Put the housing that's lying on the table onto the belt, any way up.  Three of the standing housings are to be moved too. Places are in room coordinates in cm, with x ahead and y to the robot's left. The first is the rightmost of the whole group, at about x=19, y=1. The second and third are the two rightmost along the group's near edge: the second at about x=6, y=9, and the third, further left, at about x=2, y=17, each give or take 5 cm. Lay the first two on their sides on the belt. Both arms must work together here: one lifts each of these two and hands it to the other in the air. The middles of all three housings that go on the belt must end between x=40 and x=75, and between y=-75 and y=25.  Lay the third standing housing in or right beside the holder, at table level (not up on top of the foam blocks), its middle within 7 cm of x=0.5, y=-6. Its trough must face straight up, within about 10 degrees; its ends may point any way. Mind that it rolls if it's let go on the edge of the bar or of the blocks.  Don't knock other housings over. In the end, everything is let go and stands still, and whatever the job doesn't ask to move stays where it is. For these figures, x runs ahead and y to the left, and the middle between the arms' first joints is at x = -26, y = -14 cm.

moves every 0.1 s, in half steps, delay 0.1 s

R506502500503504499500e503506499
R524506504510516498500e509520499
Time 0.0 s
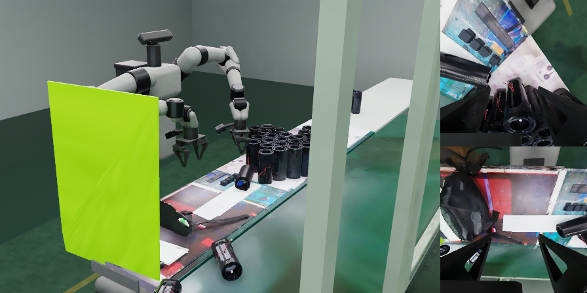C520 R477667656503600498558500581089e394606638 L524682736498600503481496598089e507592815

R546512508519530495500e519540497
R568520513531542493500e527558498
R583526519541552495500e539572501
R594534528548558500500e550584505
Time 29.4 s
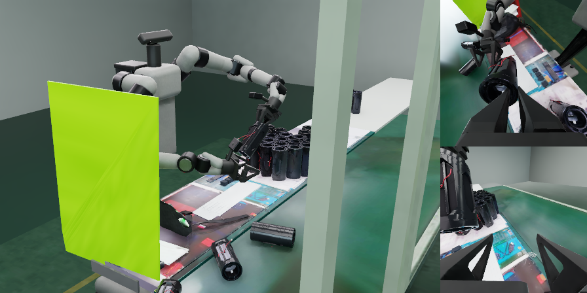C520 R533672662586512550549506413082e404651654 L540647700447570453454524586015e519603800

R466516571503474482500e489496500
R465518563502476486500e489496500
R465516553501480487500e491496501
R468514541500484489500e494496500
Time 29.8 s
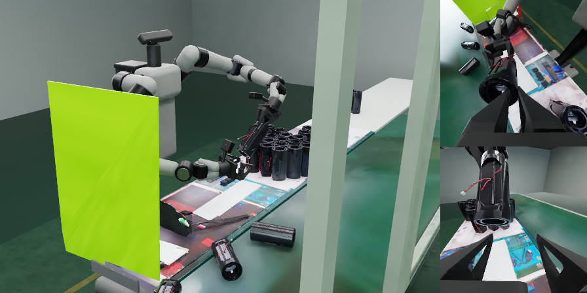C520 R528673673579503561561502421082e403651654 L540647700447570453454524586015e519603800

R474512532501488492500e496498500
R483512519500492496500e497500501
R492510510e500500500
R496508505
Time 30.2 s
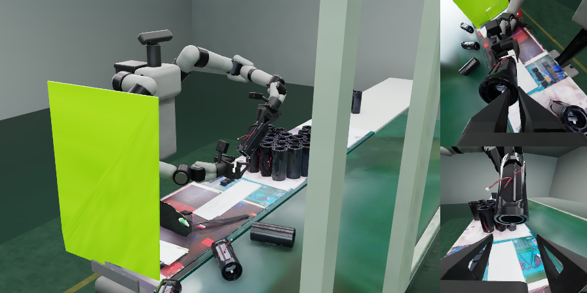C520 R525674677576499565565500424082e402650654 L540647700447570453454524586015e519603800

R497508503
R499508502
R499508502
R498506504
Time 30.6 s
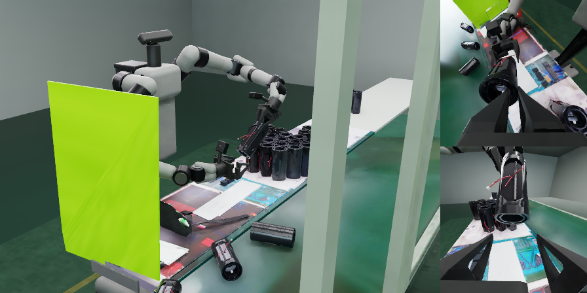C520 R524674677576499565565500424083e402650654 L540647700447570452454524586015e519603800

R498504504
R498504504
R498504506
R498504504
R498504504
R498504504
R498504504
R498504504
R498504504
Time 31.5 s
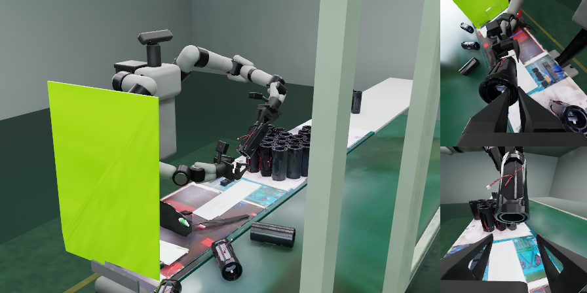C520 R524675677576499565565500424083e402650654 L540647700447570453454524586015e519603800

hold
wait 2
R507488509
R513476516499502502500
R523458523
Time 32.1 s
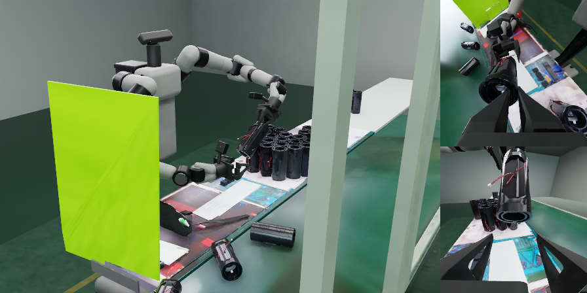C520 R525674679576500565565501424083e402650654 L540647700447570453454524586015e519603800

R528446527498504499500
R528448522
R527452524
R523460518
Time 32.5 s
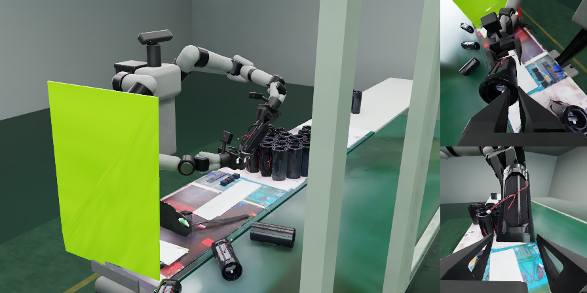C520 R530665683577501564564500423083e404648653 L540647700447570453454524586015e519603800

R521462517
R513476510500500500460
R507488505500500500460
R504494502500502500460
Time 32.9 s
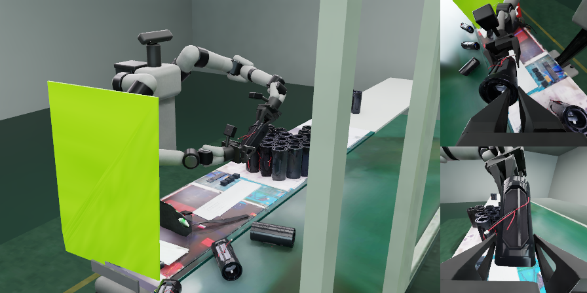C520 R532661685576501564564499424063e406648652 L540647700447570452454524586015e519603800

R501496503502502501460
R501494503502502501460
R502496501502502501460
R502494501
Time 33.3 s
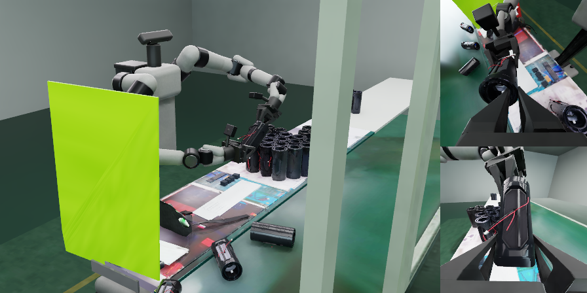C520 R532661685577501564564499423063e406648652 L540647700447570453454524586015e519603800

R502494501
R502494501
R502494501
R502494501
R502496501
R502496501
R502494501
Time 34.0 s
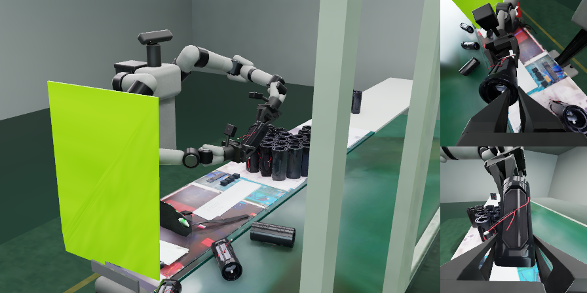C520 R532661685577502564564499423063e406648652 L540647700447570453455524586015e519603800

R502494501 L500500500502500501518
R503494499 L500500500503500499518
R502496501 L499500497500500500516
R501496503
R501496503
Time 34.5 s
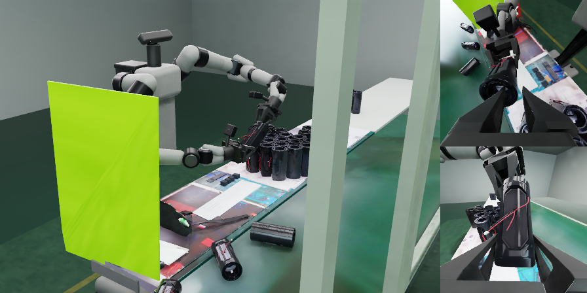C520 R532661685577502563563500423063e406648652 L540646700447571453455524586031e519602800

R501496503
R501496503
R501496503 L511484511
L520468519
L529458525
L531456526
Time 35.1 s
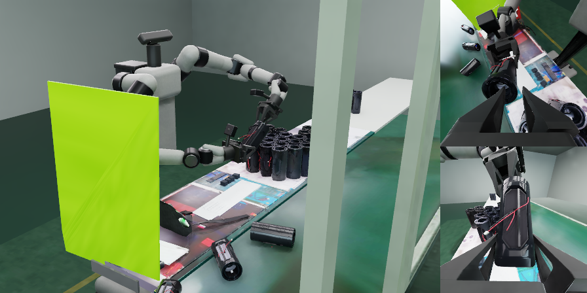C520 R532661685577501563563500423063e406648652 L543642702447570453455524586031e519601801

L517474516
L508492508
hold
hold
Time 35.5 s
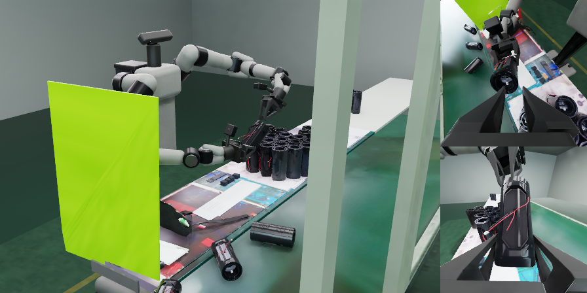C520 R532661686577501564564500423063e407648652 L545638704447570453455524586031e518599801

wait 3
R506506492497502501490e504500500
R525520467495510507490e515502500
R551536430491522511490e530504501
R573548392488534519490e547506502
R586552360486544522490e559504503
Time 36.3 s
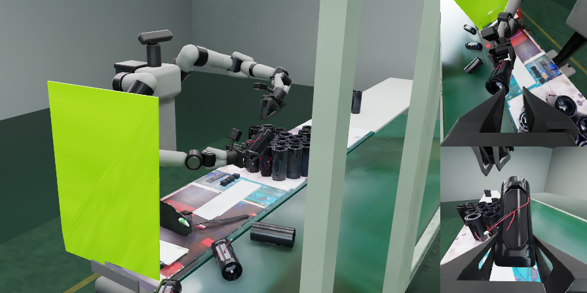C520 R540669675584511554554502416063e412649653 L545638704447571453455524586031e518599801

R588552346486550524490e572500504
R580554338487552527490e579496507
R569554338490554530490e587490510
R556552348493554534490e590484512
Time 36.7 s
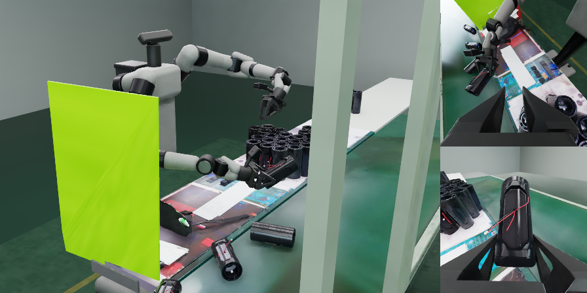C520 R555686639591538516516503401063e428648655 L545638704447571453455524586031e518599801

R542550372496550535490e592478514
R527546399496544535490e588472517
R515538426499538534490e579470518
R505532450500532530490e568470518
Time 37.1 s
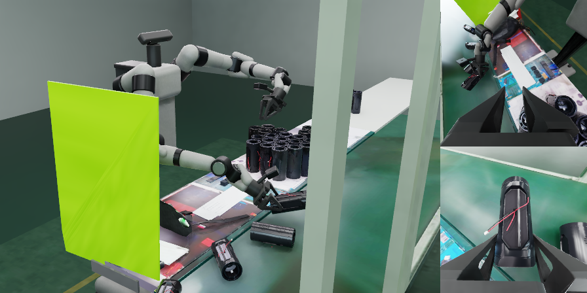C520 R558699621578561490485503401063e443644658 L545638704447571453455524586031e518599801

R501524470500526526490e556472517
R499516482498518521490e542476513
R500504489497510512490e527484509
R500496489498506504490e510492502
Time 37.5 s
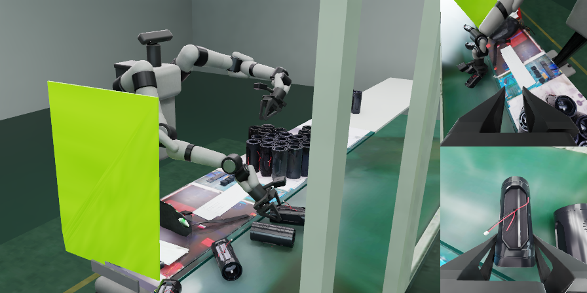C520 R558703620569571484476501403063e451641660 L545638704447571453455524586031e518599801

R499492487
R497492486
R497494486
R497494486
R497494486
R499492487
R499492487
R499492487
R498492488
R498492488
R498494488 L497508503505498498500e499494502
R498494488 L488530514518494494500e492482508
